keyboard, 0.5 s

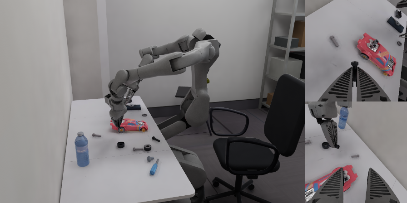R -216 630 1731, -56 71 -42, -81 -37 44, 72. L -212 719 1559, -9 86 50, 70 -30 64, 9. Camera 829, 0 34 94, 100 0 0

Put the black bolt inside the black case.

R> z2 L> a21 r51 w115 i12 q6 l4 x9
